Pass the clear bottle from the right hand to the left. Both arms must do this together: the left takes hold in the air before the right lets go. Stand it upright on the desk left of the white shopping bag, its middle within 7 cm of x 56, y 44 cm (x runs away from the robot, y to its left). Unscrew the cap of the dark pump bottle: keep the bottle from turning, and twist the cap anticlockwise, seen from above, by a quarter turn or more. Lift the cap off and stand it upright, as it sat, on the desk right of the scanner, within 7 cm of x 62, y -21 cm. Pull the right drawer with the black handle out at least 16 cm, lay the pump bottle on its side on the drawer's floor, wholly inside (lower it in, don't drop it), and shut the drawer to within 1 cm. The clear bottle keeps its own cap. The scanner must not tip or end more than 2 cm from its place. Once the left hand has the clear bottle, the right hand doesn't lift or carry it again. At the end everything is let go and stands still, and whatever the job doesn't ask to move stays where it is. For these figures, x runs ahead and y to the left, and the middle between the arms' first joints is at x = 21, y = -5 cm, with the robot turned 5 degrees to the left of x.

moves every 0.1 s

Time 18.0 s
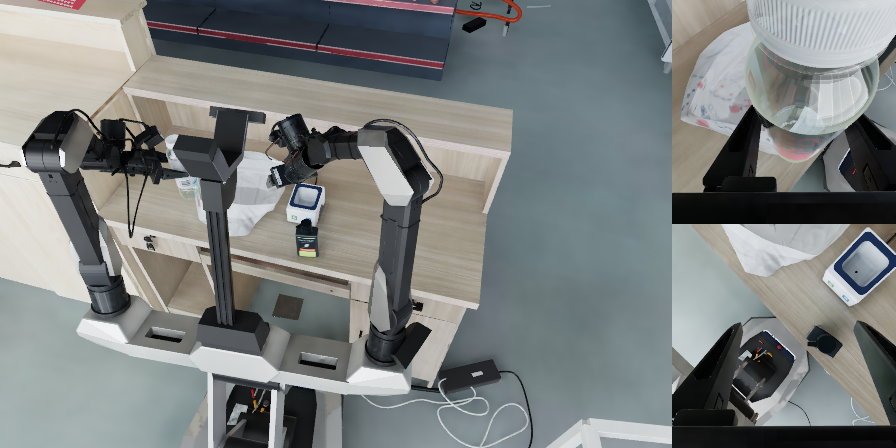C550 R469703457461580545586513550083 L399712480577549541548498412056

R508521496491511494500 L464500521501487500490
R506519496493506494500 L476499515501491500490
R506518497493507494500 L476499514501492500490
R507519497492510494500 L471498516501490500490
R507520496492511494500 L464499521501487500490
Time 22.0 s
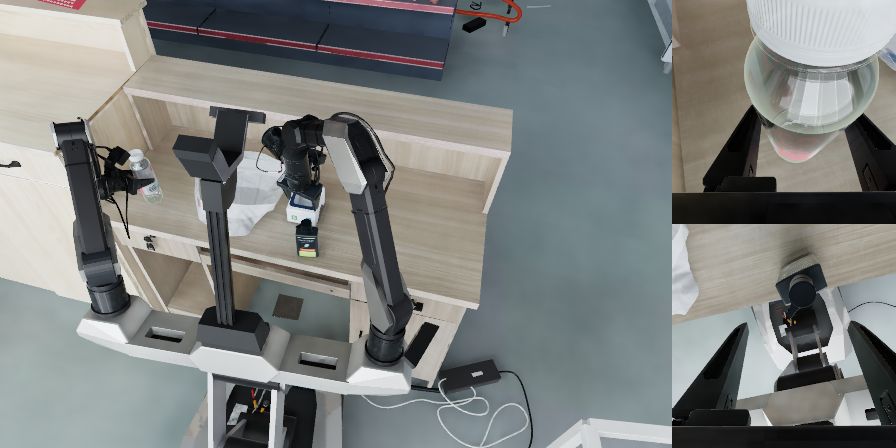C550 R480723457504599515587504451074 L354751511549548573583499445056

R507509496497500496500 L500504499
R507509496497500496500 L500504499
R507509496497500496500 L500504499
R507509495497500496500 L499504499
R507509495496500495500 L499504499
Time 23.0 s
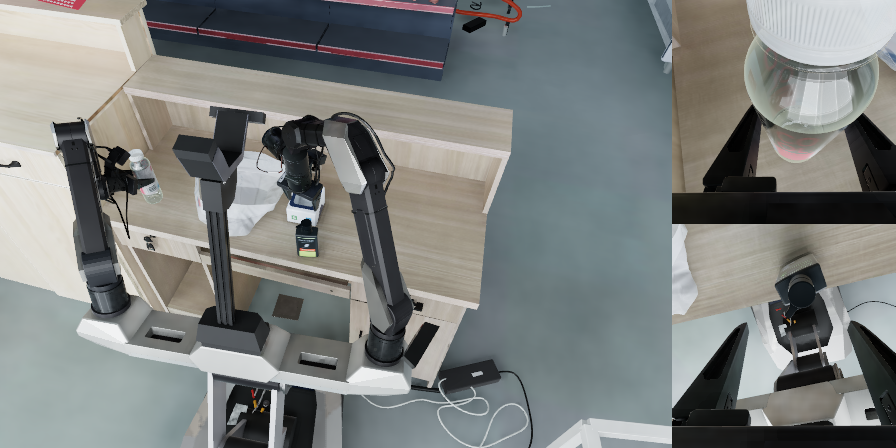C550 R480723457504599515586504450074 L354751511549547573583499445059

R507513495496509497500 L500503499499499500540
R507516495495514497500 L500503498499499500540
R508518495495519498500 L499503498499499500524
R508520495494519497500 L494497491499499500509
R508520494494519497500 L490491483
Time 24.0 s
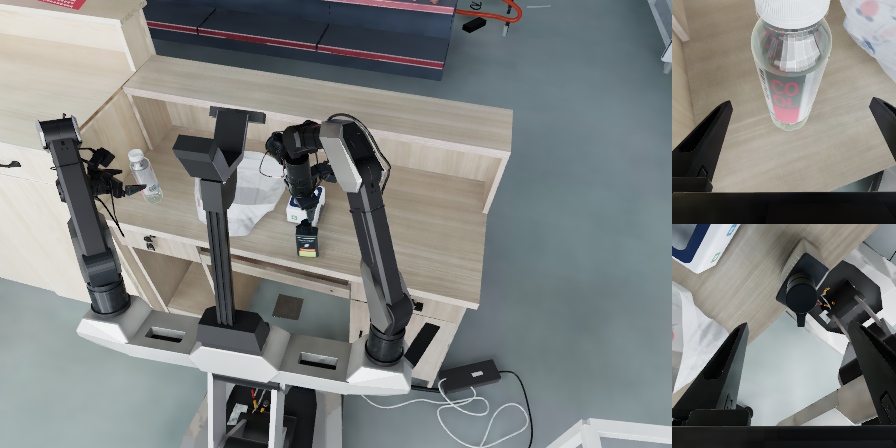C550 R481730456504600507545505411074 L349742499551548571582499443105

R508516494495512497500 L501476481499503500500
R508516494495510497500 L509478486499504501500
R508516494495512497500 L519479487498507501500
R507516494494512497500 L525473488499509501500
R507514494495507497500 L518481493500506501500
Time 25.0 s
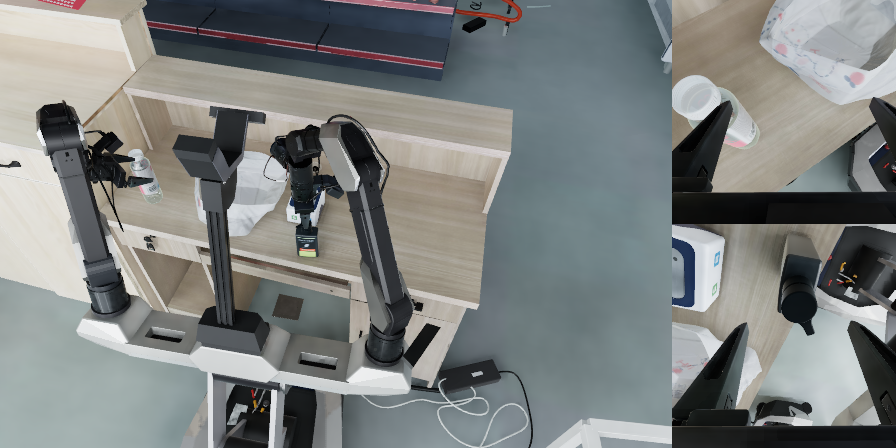C550 R481736456501600502510502401074 L367723488564552557566500425105

R508521493495510497500 L528492487499508500500
R508524493495511496500 L535490485500510500500
R508519493495507496500 L522494489500507500500
R508523492495502496500 L523499487499506499500
R508529493496500496500 L529502485498507499500
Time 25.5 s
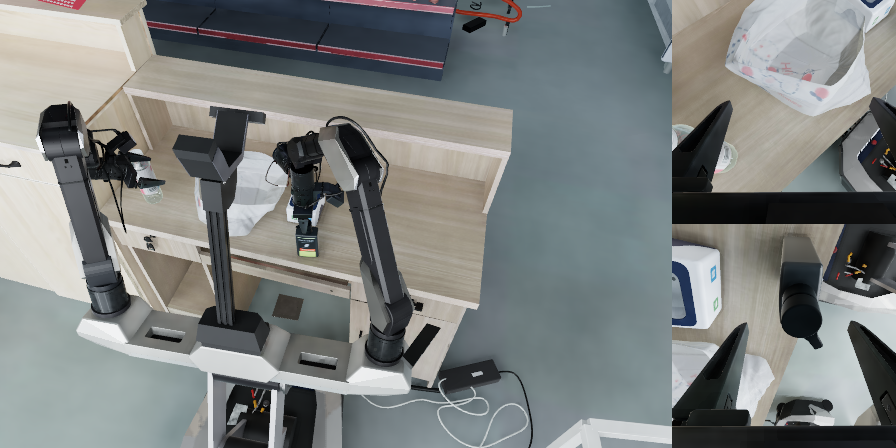C550 R481740456500600501498501400074 L378720484570551549557501418105

R509535492495500496500 L537501482499509499500
R509527491495500496500 L524501488500506499500
R509517491495500496500 L524503487500506499494
R507510492496500496500 L529505485499507499494
R507508493496500496500 L536505481499509499500
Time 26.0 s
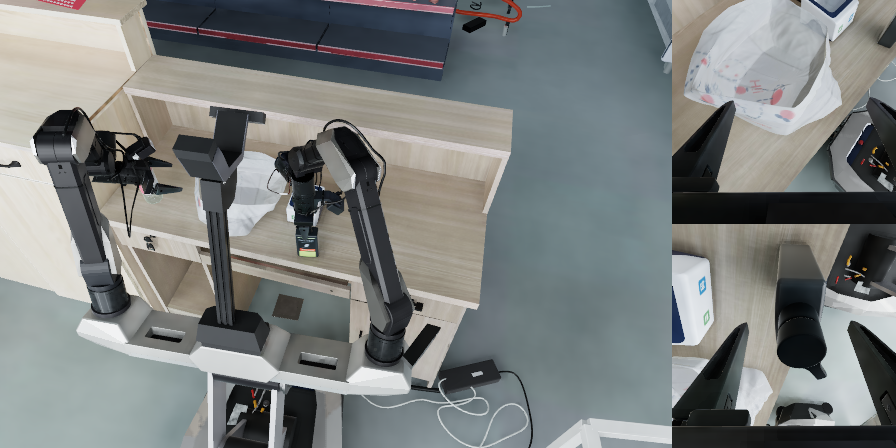C550 R481748456500600500498500400074 L394720478577550539545500411100

R507508494496500497500 L523503487499506499500
R507508494497500497500 L524503486499506499500
R507508493497500496500 L529505485500507499500
R508507493496500496500 L534505481500509499500
R508507493496500496500 L523505486499506500500
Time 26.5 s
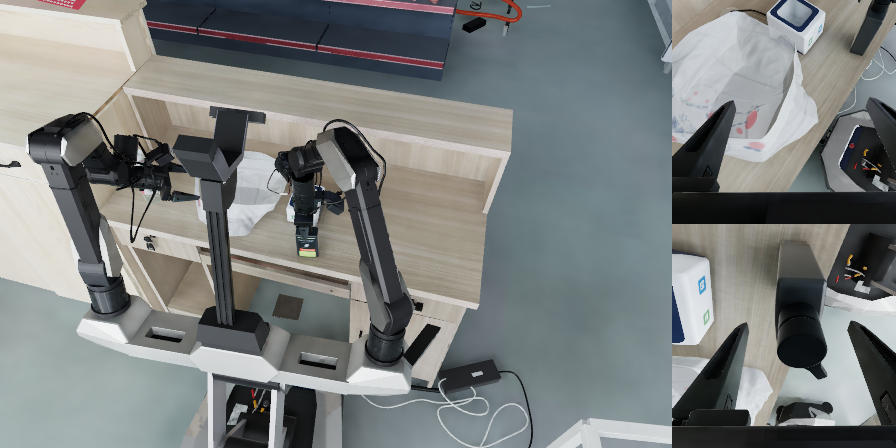C550 R481748456500600500498500400074 L408721472582548531535501406100

R508508493496500496500 L518504489499505500495
R507508493497500496500 L517504490499504499495
R507507493497500497500 L517504490498504499500
R507507494496500497500 L513505491498504500500
R508508493496500496500 L510504493499503500500
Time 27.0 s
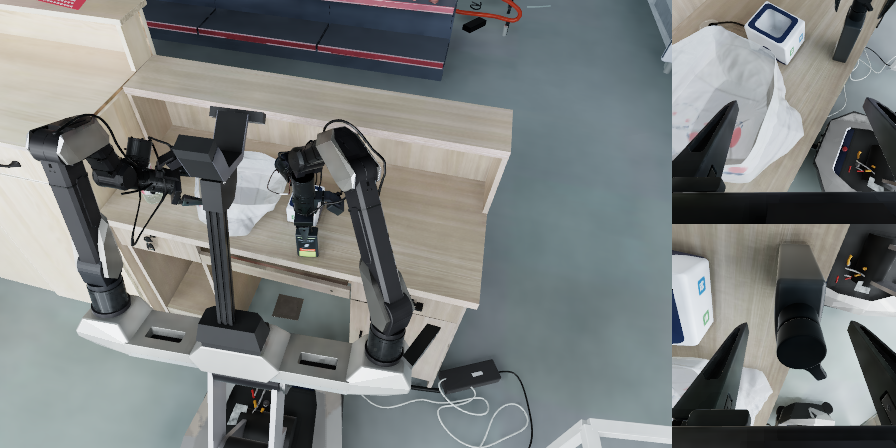C550 R481748456500600500498500400074 L415722468585547525528501404095

R507508493496500496500 L508503494
R507507493496499496500 L507504494499502501500
R507507494497499496500 L507504494
R507508494497500497500 L506504495499502500500
R508508493496500497500 L506503495
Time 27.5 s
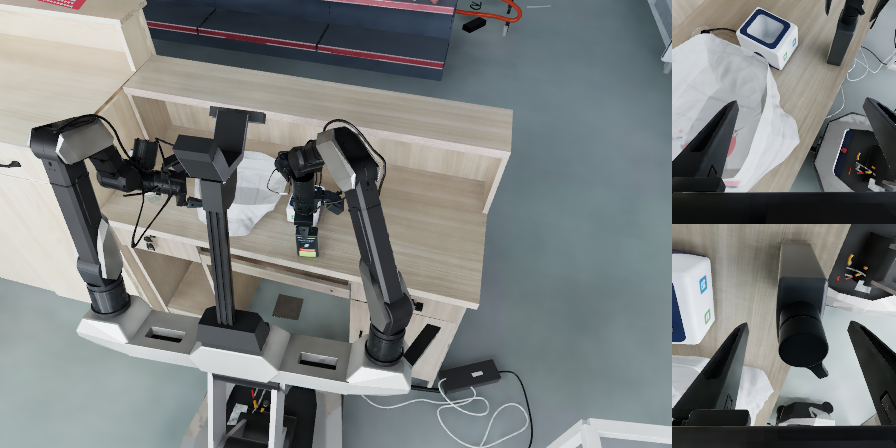C550 R481748456500600500498500400074 L419722467586546522525501403095

R508508493496500496500 L503503496
R508508493496500496500 L501503497
R508508493496500496500 L499503498
R508507493496500496500 L499503499
R508507493496500496500 L499503499
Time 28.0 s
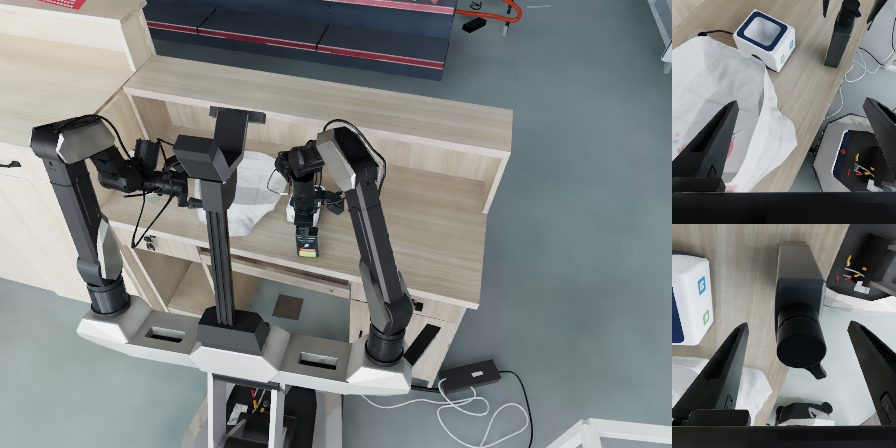C550 R481748456500600500498500400074 L420722466586546522524501403095

R507507494497500496500 L499503499
R507508494497500497500 L499503498
R507508493497500497500 L499503498
R507508493496500496500 L499503499
R508507493496500496500 L499502499
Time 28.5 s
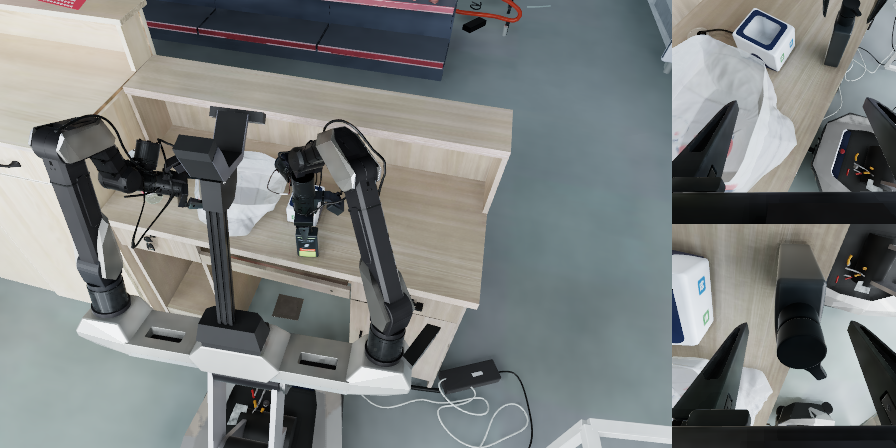C550 R481748456500600500498500400074 L420722466586546522524501403095

R507507493496500496500 L499502499
R507507493497500496500 L499502499
R507508493497499496500 L499502499
R508508493496500497500 L499502499
R508508493496500497500 L499502499
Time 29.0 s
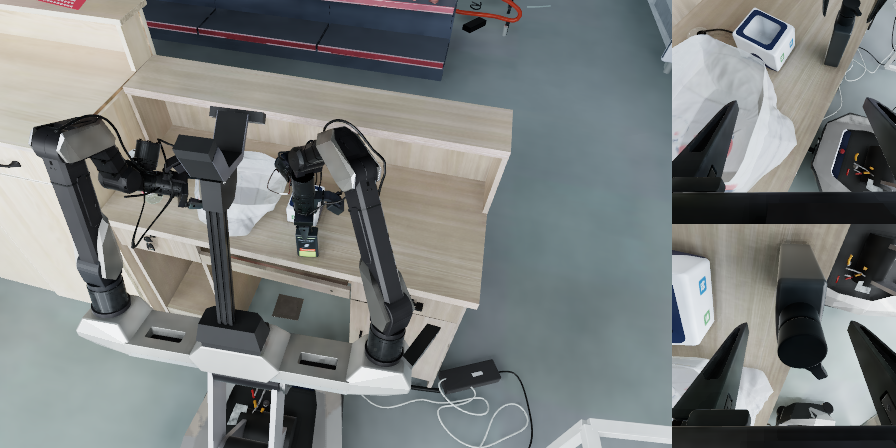C550 R481748456500600500498500400074 L420723466586547522524500403095

R507508493496500496500 L499502499
R507508493496500496500
R507507493496500496500
R507507493497499496500
R507508494497499496500
R508508494496500497500
R508508493496500496500
R508507493497500496500
R507508493497500496460
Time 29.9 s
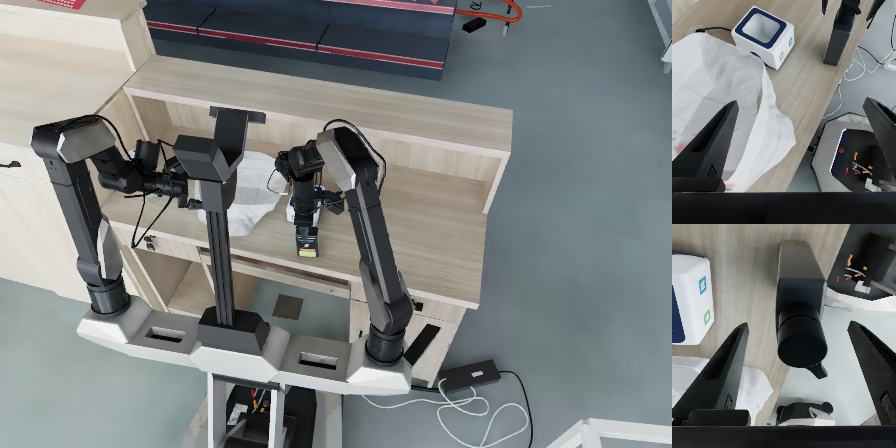C550 R481748456500600500498500400067 L420723466586547521524500403095

R507508493496500496460
R507508493496500496460
R507507493496500497460
R507508493496500497470
R508508493497499496470
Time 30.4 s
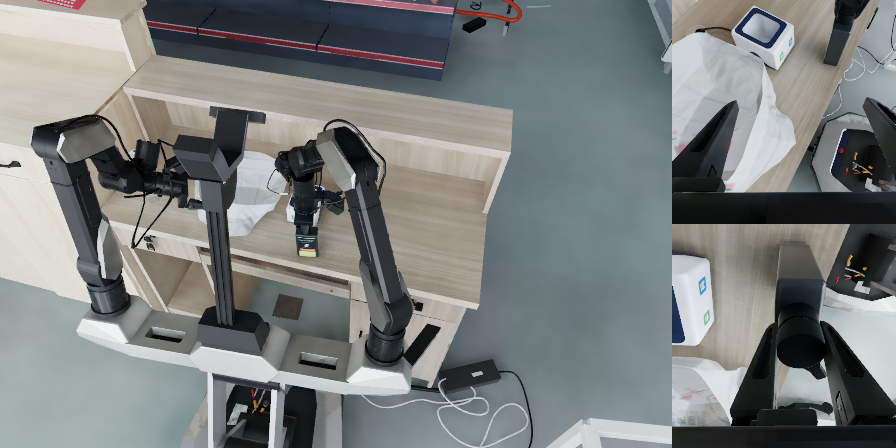C550 R481748456500600500498500400030 L420723466586547521524500403095

R507508493497499496470
R508500493496500497490 L512503498500503500500
R509492494496500498490 L523507496500505500500
R510485494497500500490 L534509494500508499494
R509479498499501503490 L537509494500509498494
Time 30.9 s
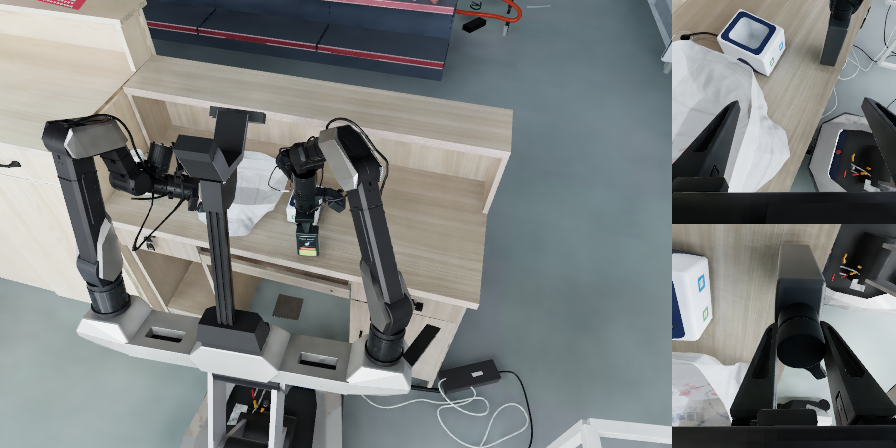C550 R482743455498600498498498400030 L428726464587547516518499402092

R511479498499501503490 L535509494500508498500
R513479498499501504490 L535510494500508498500
R514479498498502506490 L537510494501508498500
R515480498498502506490 L535509494501508498500
R516480498498502506490 L536508494500508498493
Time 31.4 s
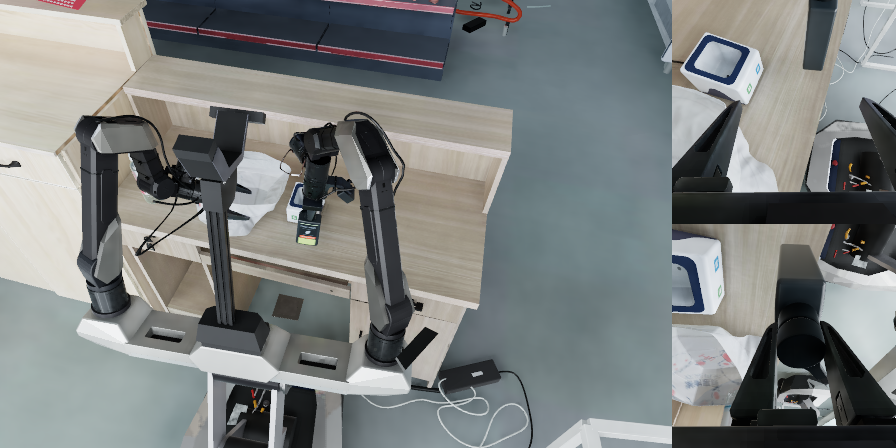C550 R485732456485599499497499400030 L445731462589545505506499400088

R515481498498502507490 L536508495500507499493
R514482499499502507490 L533508495501507499500
R512490498499502503490 L521505496500505499500
R509498496 L517504497500504499500
R506504494496500498490 L517504497501504499500
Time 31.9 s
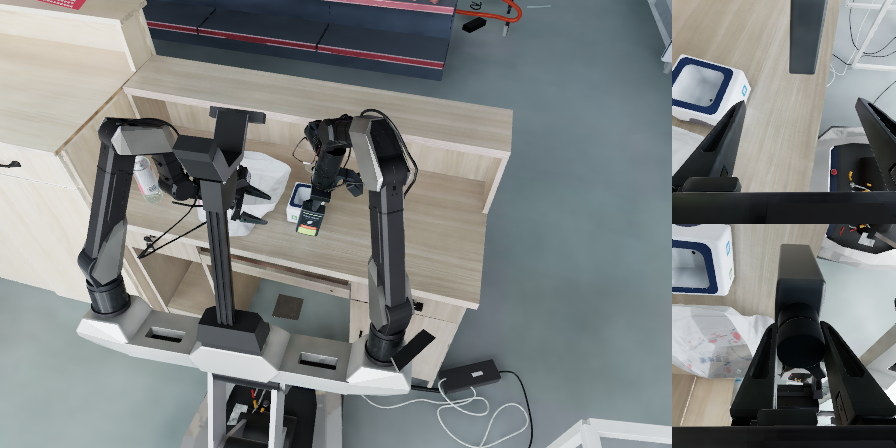C550 R488725457475597502495500400030 L456734460590544498498499400083

R505506494496500498490 L518503497501504499500
R505506495497500498490 L515504497500503499500
R504506496497500498490 L512502499501503499500
R505506496497500498490 L510502499
R505506495496500498490 L509500499
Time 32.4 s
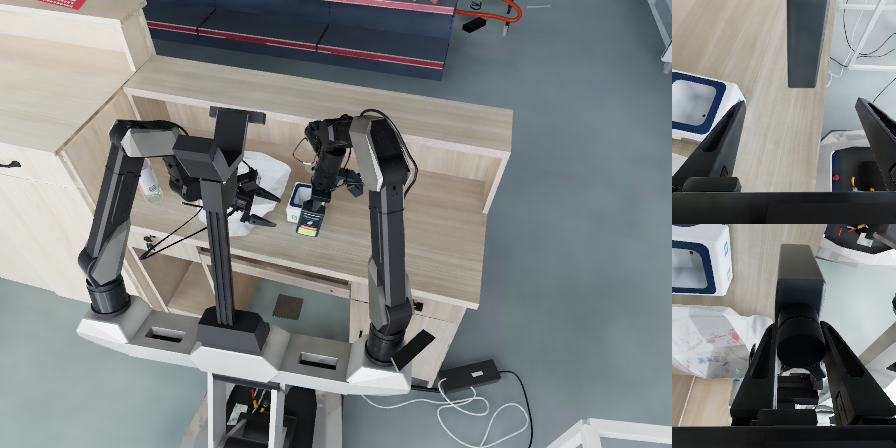C550 R488725457475597501495500400030 L462736460590543494494499400083

R505506495496500498490 L509501498500502499500
R504506496497500497490 L509501498
R504506496497500497490 L507501498500502499500
R505507495497500497490 L505500498
R504507495496500498490 L503499500
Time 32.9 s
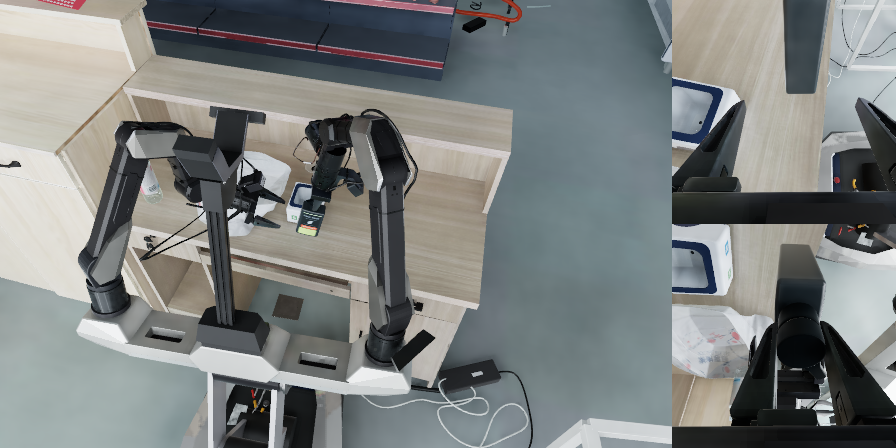C550 R488724457475597501495500400030 L464737459590543493493500400083

R505507495496501498490 L502498499
R505507495497501497490 L501498499
R504507495497500497490 L501498499
R505506495497500497490 L501498499
R505506495496500498490 L501498499
R504506495496500498490 L501498499
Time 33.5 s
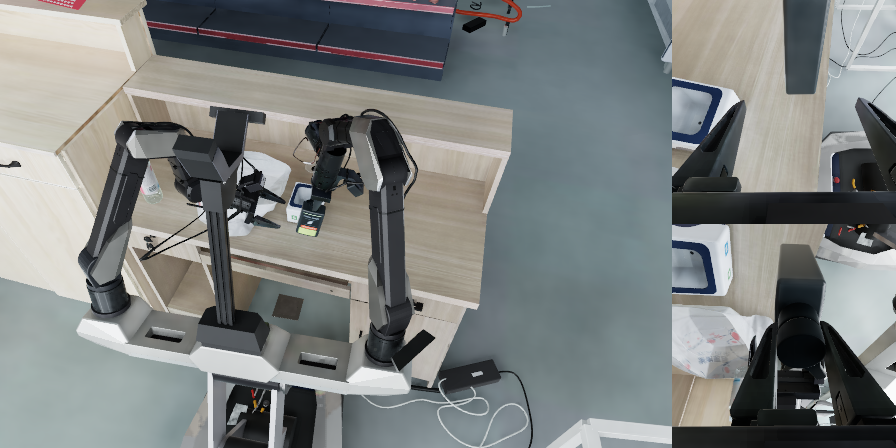C550 R488725457475597501495500400030 L465737459590543493492499400083

R504506495497500498490
R504507495497500497490
R505507495497500497490
R505506495496500497490
R505506495496500498490
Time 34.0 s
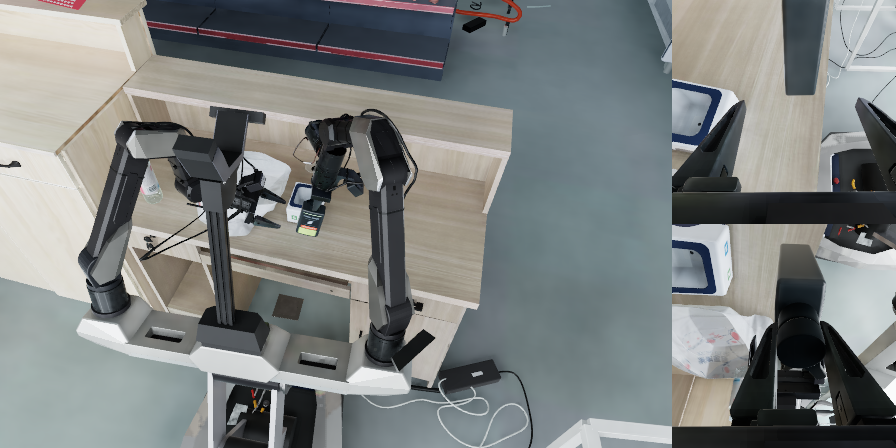C550 R488724457475597501495500400030 L465737459590543492492499400083

R504507496497500498490
R504507495497501498490
R504507495497500497490
R505506495497500497490
R505506495497500497490
R505506495496500498490
R505506495496500498490 L507503499
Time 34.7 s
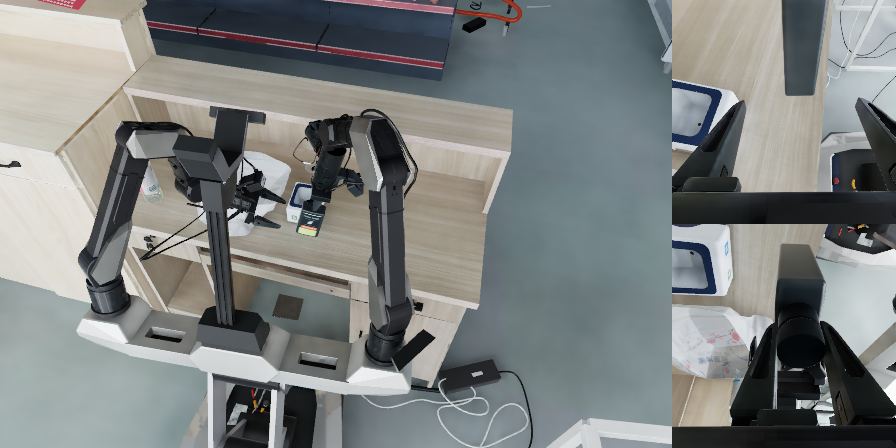C550 R488725457475597501496500400030 L465737459590542492492499400083

R504506495497501498490 L513507498
R504506495497500497490 L522511496
R505506495497500497490 L526514496
R505506495497500497490 L527513496
R504506495497500498490 L523512497
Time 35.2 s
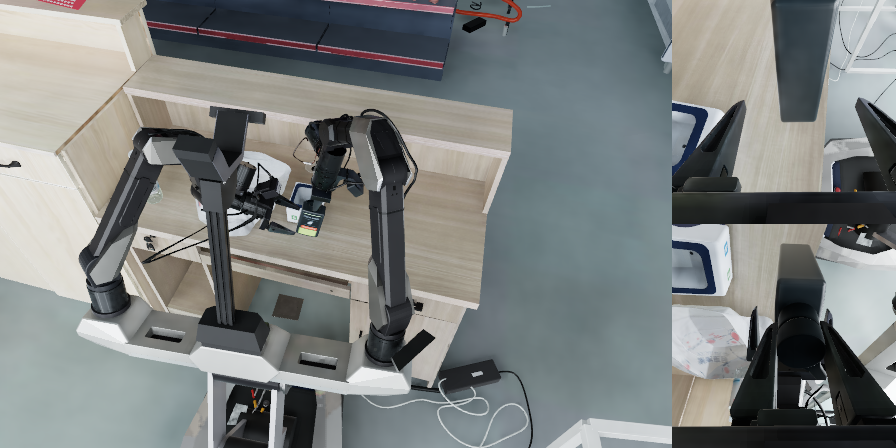C550 R488725457475597501496500400030 L474741457590543491491499400083

R504506495497500498490 L518509498
R505506495497500498490 L510505500
R505506495497500498490 L509504500
R505505495496501498490 L509505501
R504505495496500498490 L509505499
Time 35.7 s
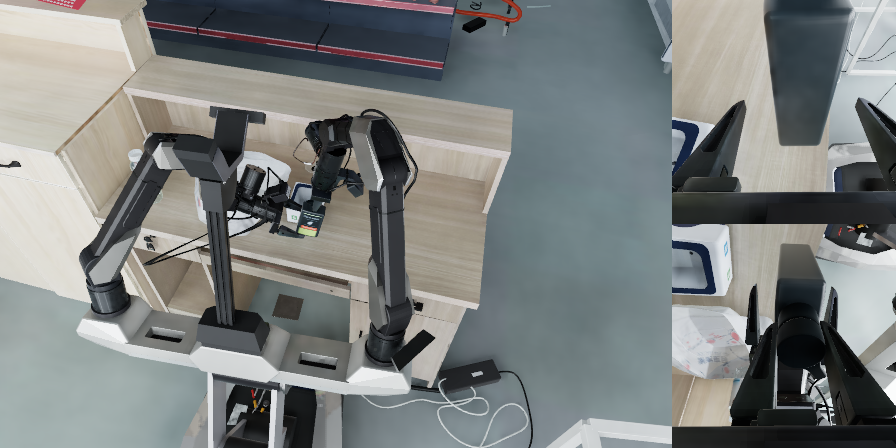C550 R488725457475597501496500400030 L481744456590542491491499400083

R504505496497500497490 L508505499
R504506496497500497490 L507504500
R504507495497500498490 L507504501
R504507495496500498490 L507504501
R505507495496501497490 L505503500
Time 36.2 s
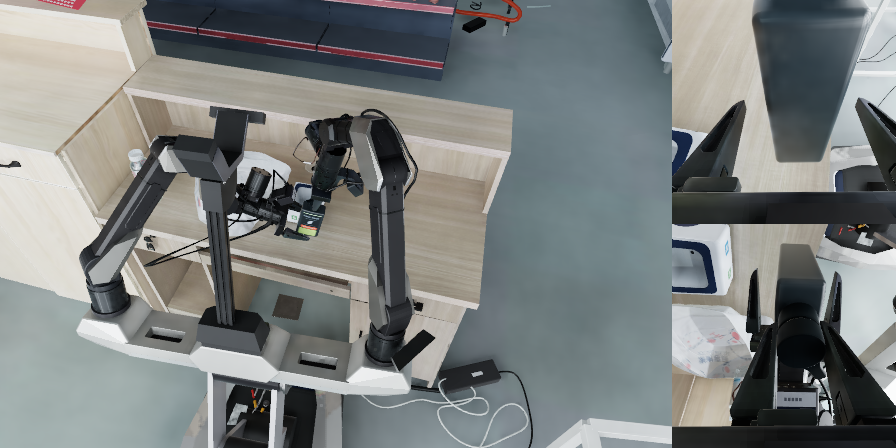C550 R488724457475597501495500400030 L484746456590542491491499400083

R505507495497501497490 L503502500500499500460
R504507495497500497490 L501501501500499500460
R504507495497500498490 L500500502500499500460
R505506495496500498490 L500500502500499500460
R505506496497500497490 L500500501500499500462
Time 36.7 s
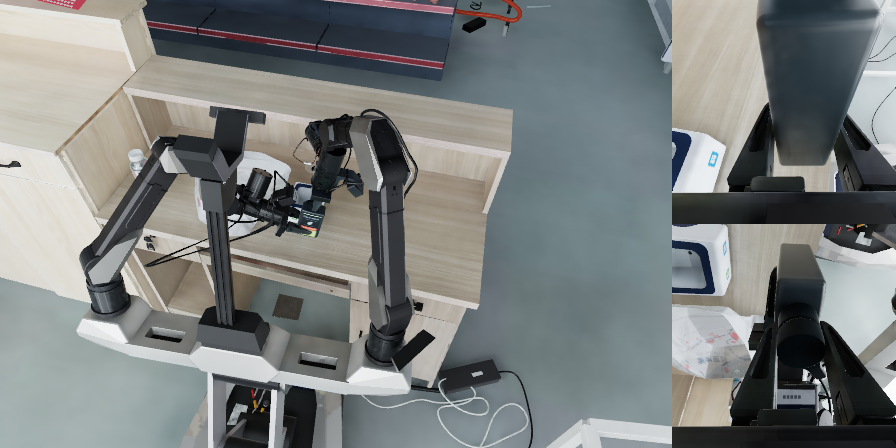C550 R488725456475597501495500400030 L485746456590543492492500400036

R505506496497500497490 L500500501500500500465
R504506496497500498490 L500500501500500500465
R505506496497501498490 L500500501500500500465
R505506496497501497490
R504506496497500497490
R504506496497500497490
R504507496497500498490
R504507496497500498490
R505507496497500497490
R504506496497500497490
R504506496497500498490
R504507496497500498490
R505507496497501497490
R504507496497500497490
R504507496497500498490
R504507496497500498490
R505507496503477497490
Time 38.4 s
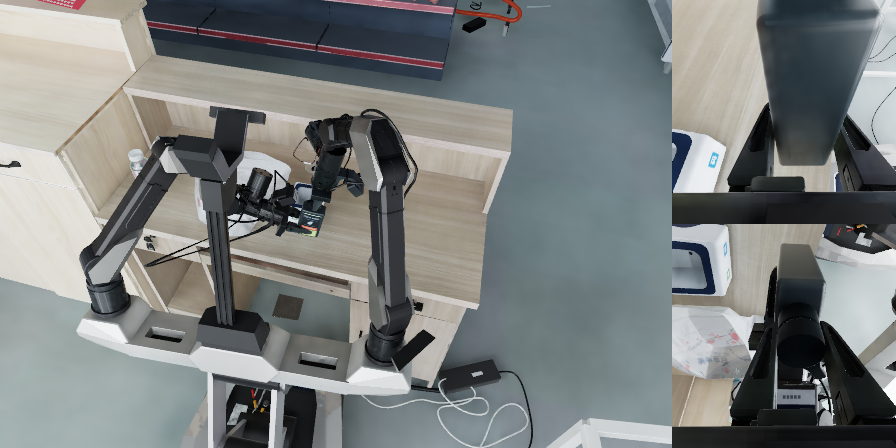C550 R488725457475597501502501400030 L485746456590542492492500400036

R504506496508454497490
R505506495510447497490
R504507495510447498490
R504507495510447498490
R505506496510447497490
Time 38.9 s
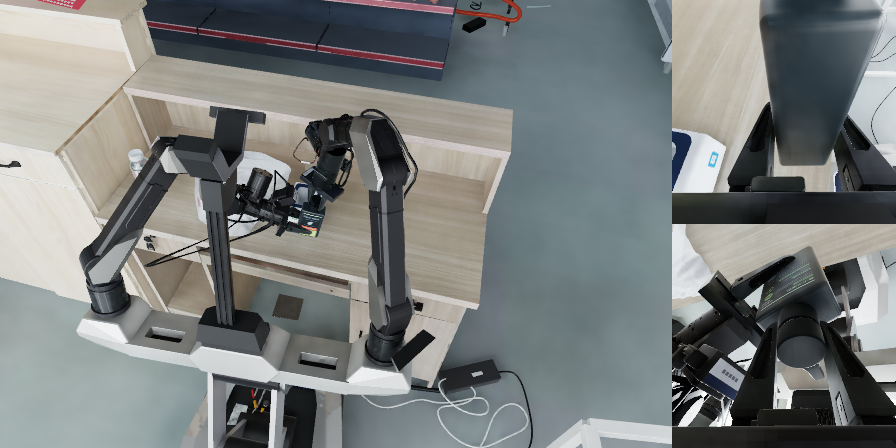C550 R488725457475597501578520441030 L485747456590543492491499400036

R505506496510448497490
R505507496510448497490
R504507496510447498490 L501498500
R504507496510447498490 L501497500
R505502496505471498490 L501497501
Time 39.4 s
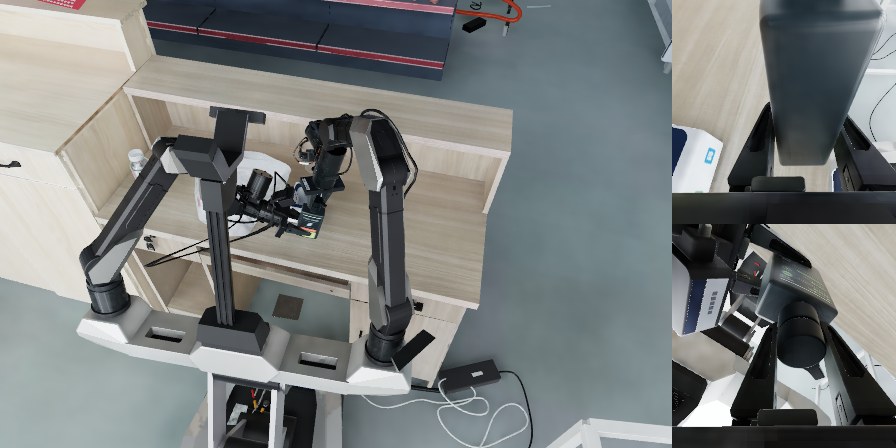C550 R488724457476597501588522542030 L484748456590544492491498400036

R507498496499494497490 L502497501
R508492496497501497490 L502497500
R509488497497501498490 L502497501
R509487496497500498490 L502497501
R510487496497500497490 L502496501
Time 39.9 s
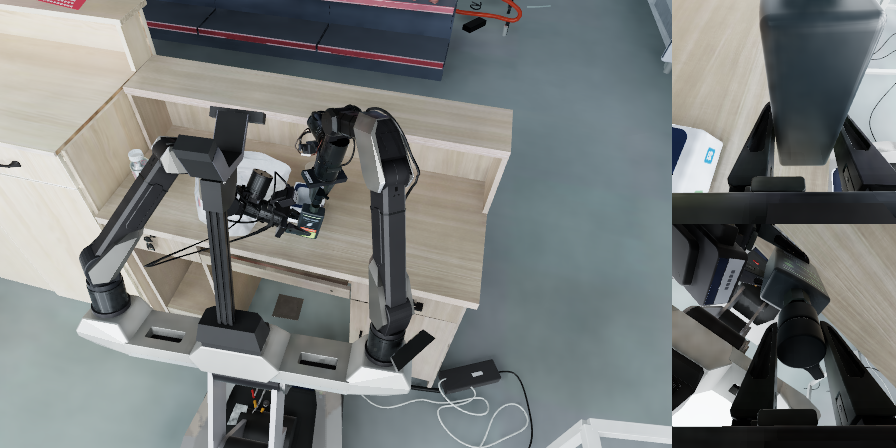C550 R489717457475597502587521544030 L484748456589544492491498400036

R508495496497500497490 L502496501
R506503496497500497490 L502496501
R505507495496500497490 L502496501
R505508494496500497490 L502496501
R505508495496500497490 L502496501
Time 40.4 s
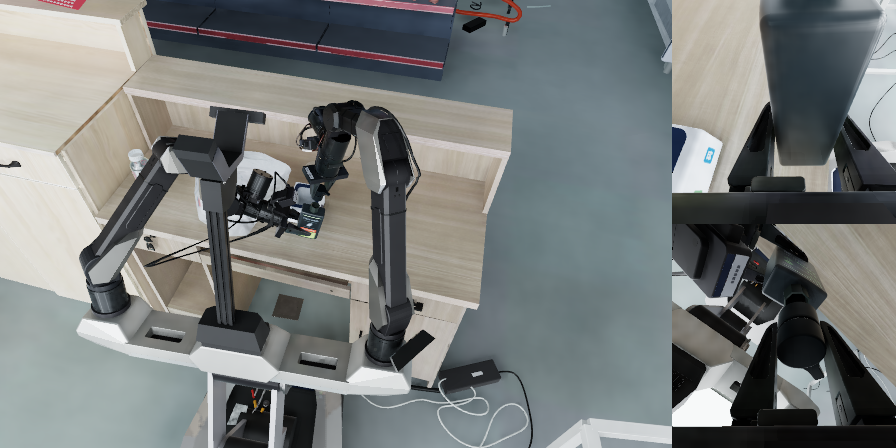C550 R490714457475597502587521545030 L484748456589544491491498400036

R505508495496500497490 L502496501
R505508495496500497490 L501497501
R505508495496500497490 L501498501
R505508495496500497490
R505508495496500497490
R505508495496500497490
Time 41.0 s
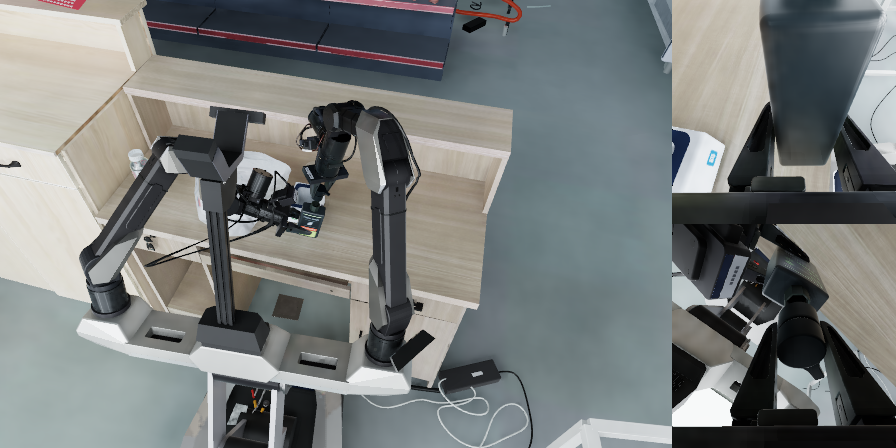C550 R490714457475597503587521545030 L484747456590543492491499400036

R505508495496500497490
R504507497497500498490
R502505498
R501504498
R501502498
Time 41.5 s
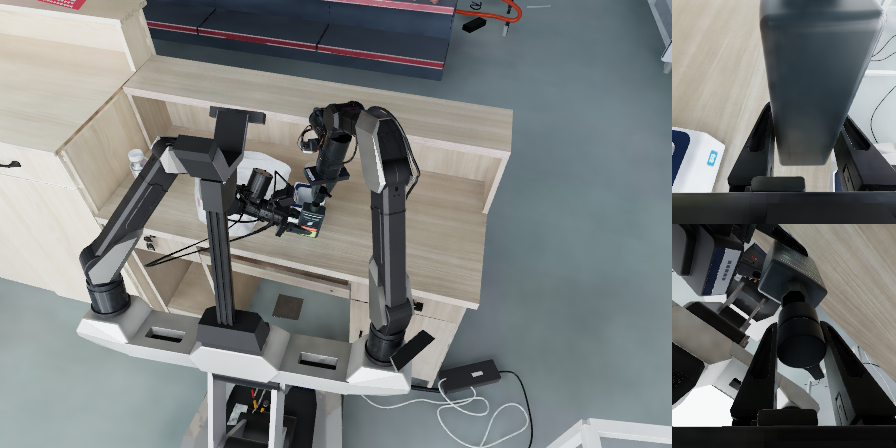C550 R491715456477597500587521544030 L485747456590543492491499400036

R501502498
R501502499
R501502499
R501502499
R501502499
R501502499
R501502499
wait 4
R506502506500505498490 L500499498500501499490
R512503513500509496490 L499498496500501498490
R520505522500514494490 L499497494499503497490
R524505527500517493490 L498497493499504497490
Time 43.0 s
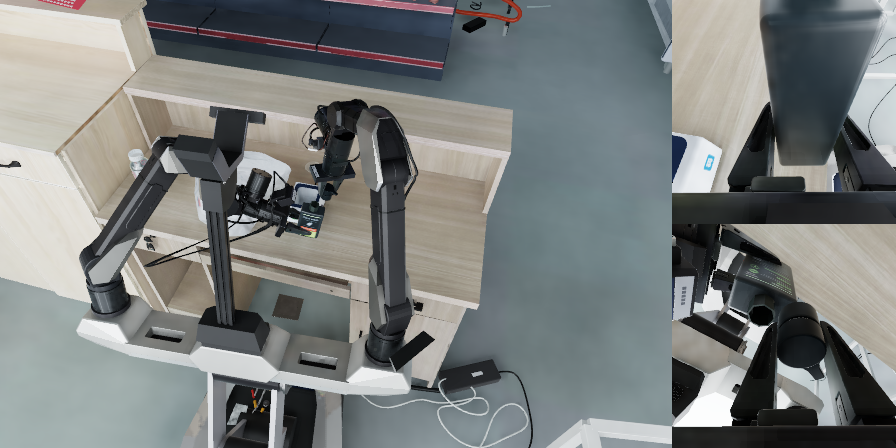C550 R497717461483599502594516531030 L485746454591540489489499401036

R526507528499518492490 L498496494499504496490
R524509528499518493490 L497497494500503496490
R522513526499519493490 L497498494500503496490
R520516523499519494490 L497498494499504497490
R517520519499518495490 L497498494499504497490
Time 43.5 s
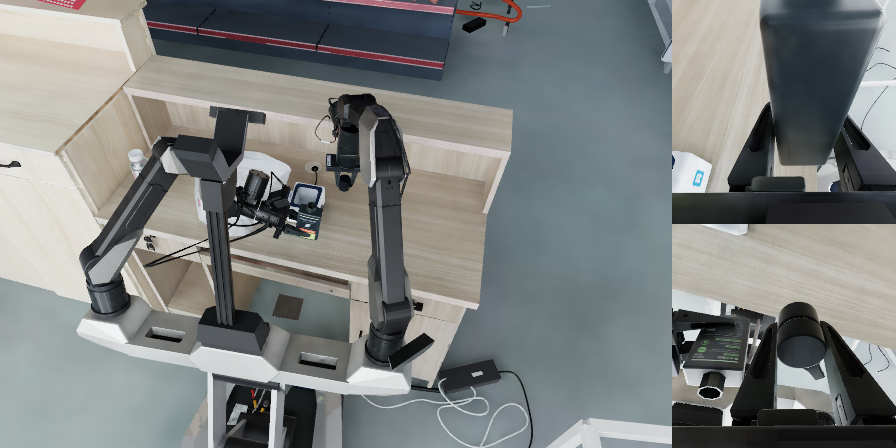C550 R508722473495600504600505499030 L484743451593533483482499402036

R515522517499518496490 L497498495500503497490
R511526515499519497490 L497498495500503496490
R509529513499519497490 L497498494499504496490
R505533508498518498490 L497501497
R503536504498519499490 L497502500
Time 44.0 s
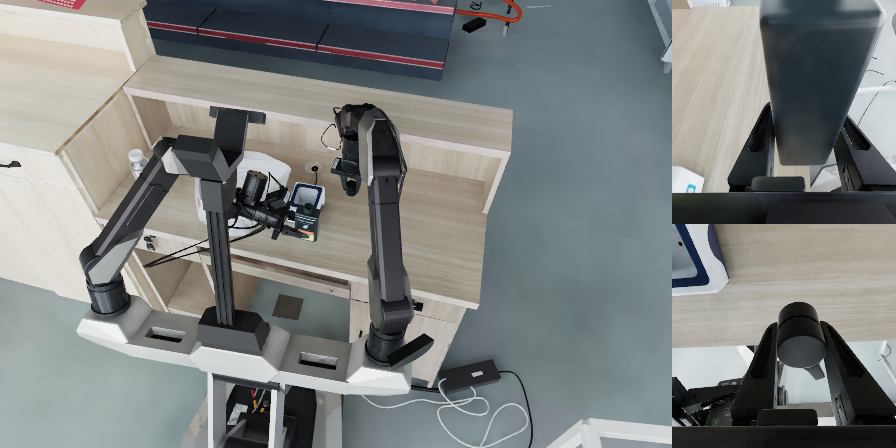C550 R512735479500600503594501465030 L484741448593528478477499403036

R501538502498519499490 L498502501
R500539500498518500490 L498502501
R500540500498518500490 L498502501
R500540499498519500490 L498502501
R499540500499519500490 L498502501
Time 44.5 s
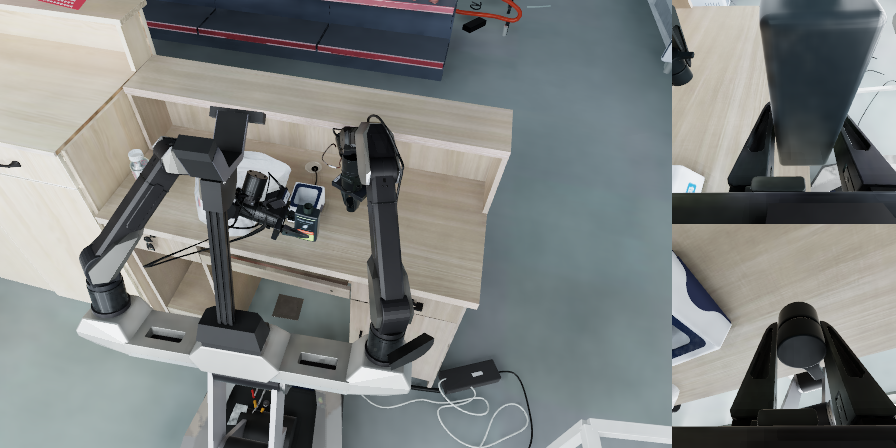C550 R513753480501600502576500436030 L484742448593528478477499403036

R499538499499517501490 L499502501
R499525499499510501490
R500520499499507500490
R499519501500507500490
R499519500500506500490
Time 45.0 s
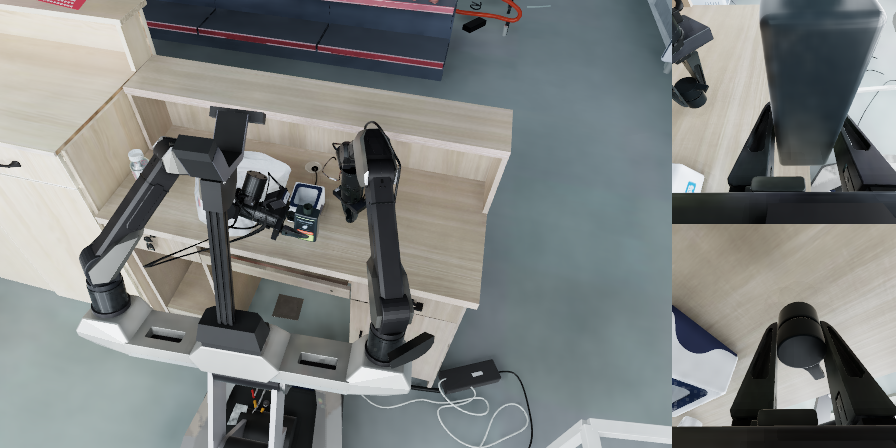C550 R513765481501600501564500423030 L484742448593528478477499403036

R500518498499505500490
R500510499499503500490
R500507500500502500490
R499507501500502501490
R499508501500503501490
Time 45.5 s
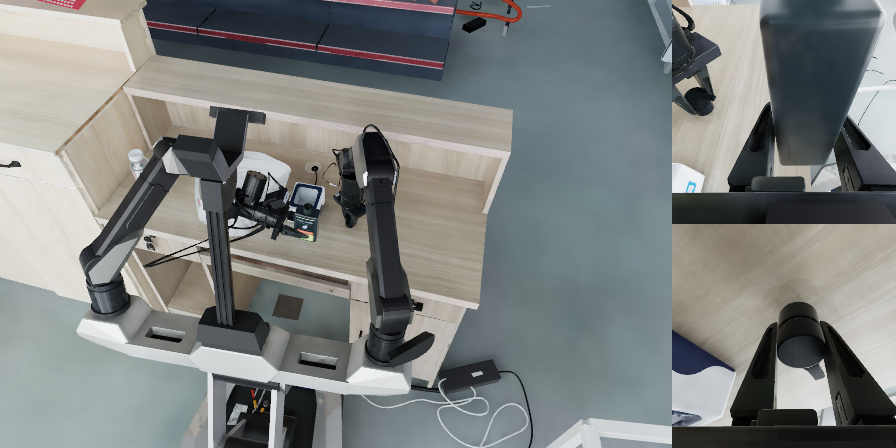C550 R513770480501600500561499420030 L484742449593528478477499403036

R500509500
R500508501500502500490
R500508500
R499505500
R499502501
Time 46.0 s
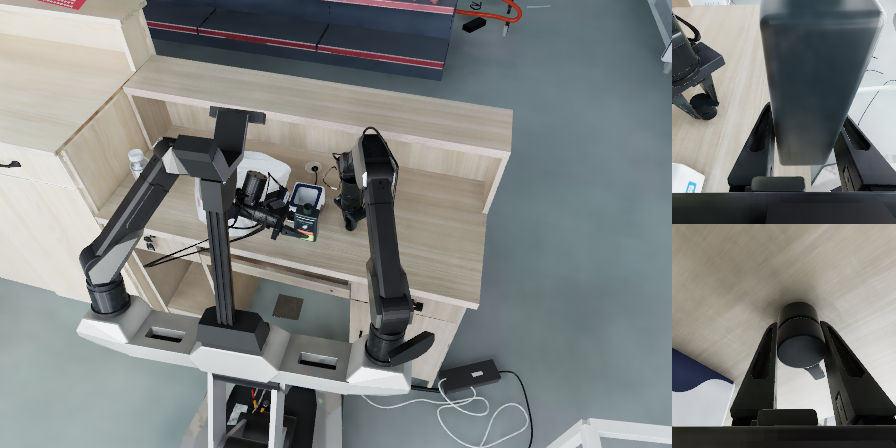C550 R513773480501600500559499419030 L484742449593528478477499403036

hold
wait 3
R499500500500501500531
R500500500500501500531
R500500501500500500525
R499500501501500500506
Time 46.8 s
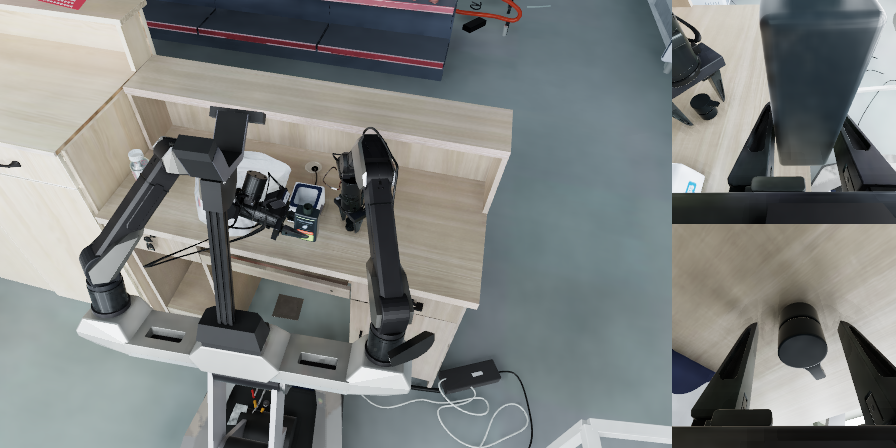C550 R513773480501600500558499419059 L484742449593528478477499403036

R500500501
R500499500
hold
R500485500500505500500
R500471500500509500500
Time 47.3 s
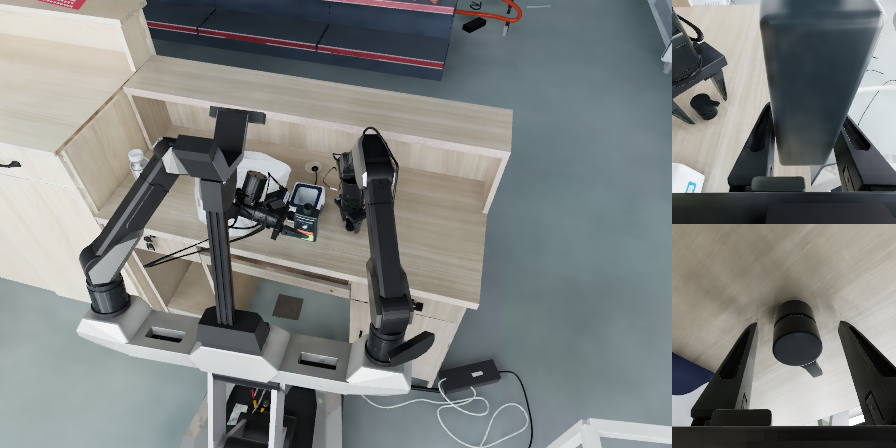C550 R513772479501600498554497416059 L484742449593528478477499403036

R502456501501514500500
R503448501503518500500
R511462491503518500500
R519478483503518500500
R526491475501519500493
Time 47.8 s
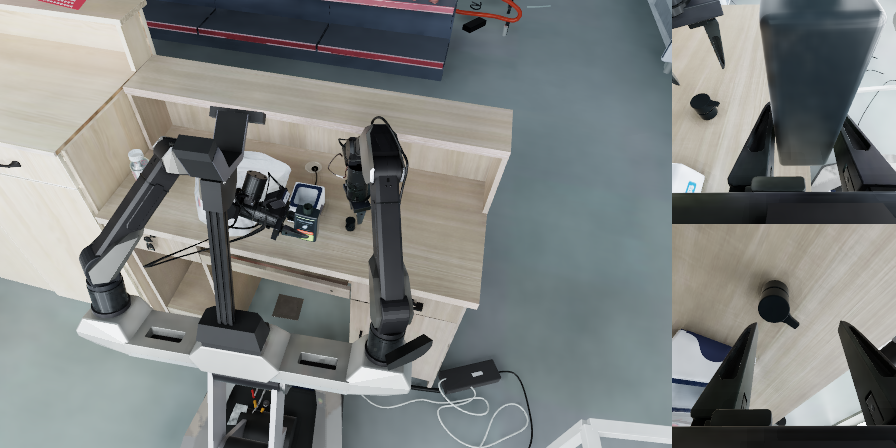C550 R518757474501600500525499403058 L484742449593528478477499403036

R530496473500520500493
R519496483500512500500
R519495483501512500500
R521497480502516501500
R519498482500512500500
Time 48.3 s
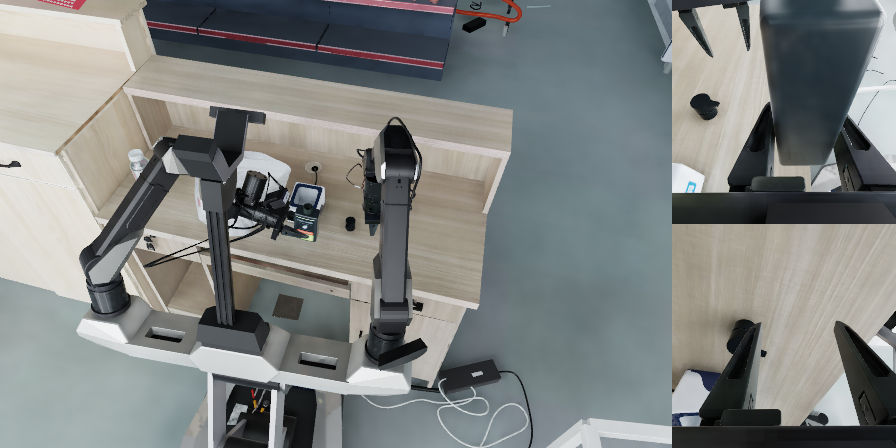C550 R529757464500600498499498400053 L484742449593528478477499403036

R519497483501512500493
R521498480501516500493
R519497481500512500500
R519497483501512500500
R522498480501516500500
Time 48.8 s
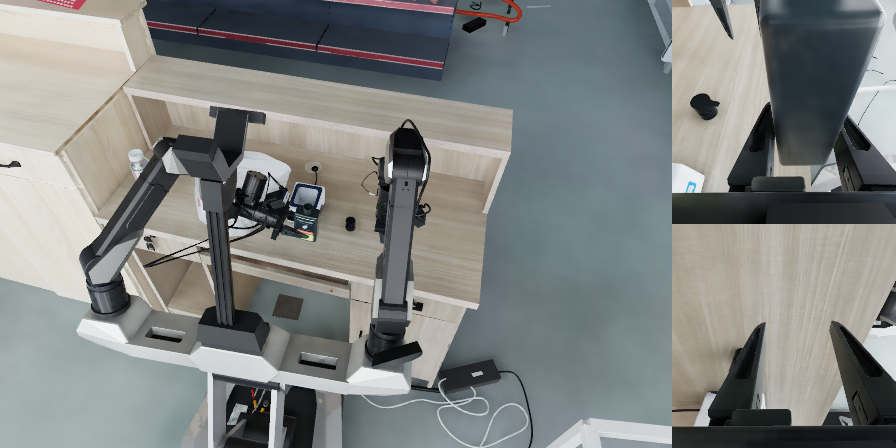C550 R537757455500600499476499403046 L484742449593528478477499403036

R518498482500512499500
R518498482501513500493
R522498479501517500493
R519498482500512499500
R517498484501512500500
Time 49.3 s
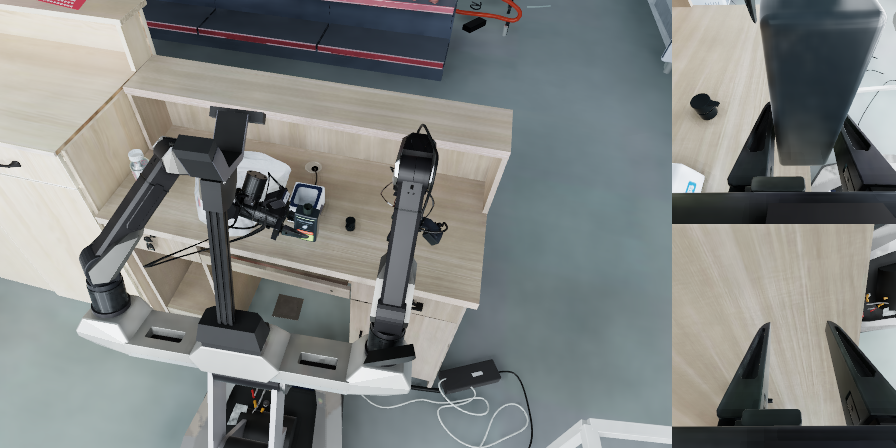C550 R547757446500600499455499411040 L484742449593528478477499403036

R519500480501517502500
R523501473501521503495
R521502474501520503495
R518502475501520504500
R516503477501520505500
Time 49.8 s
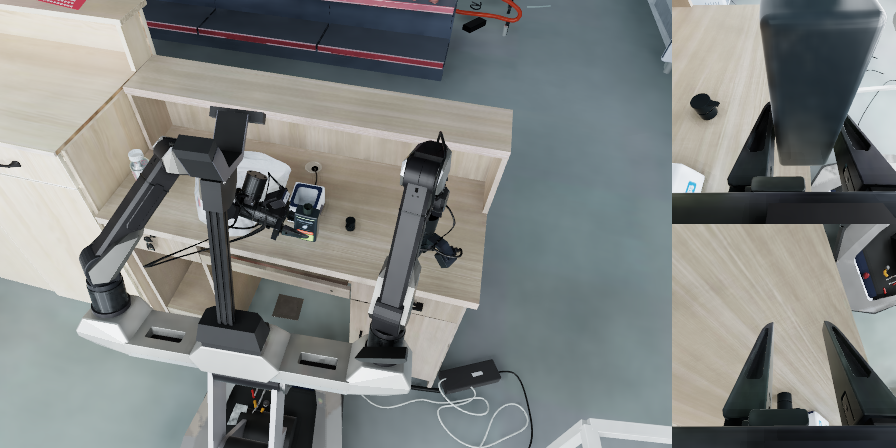C550 R555759435493600501428496431035 L484742449593528478477499403036

R513505478502519506500
R511506479502519507500
R509507478501519508500
R509507479501519508500
R508508479501519509500
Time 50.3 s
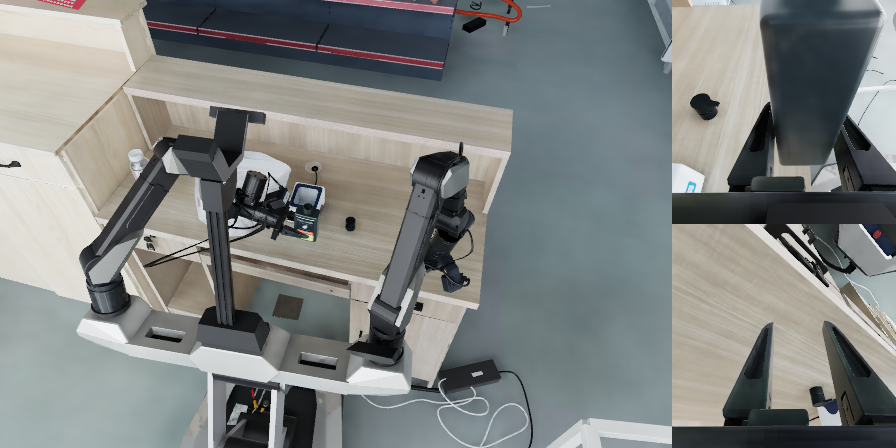C550 R560761426481598510411487456035 L484742449593528478477499403036

R508508479502518509500
R508509478501519509500
R507509478501519509500
R507509478501519509500
R507508478501519509500
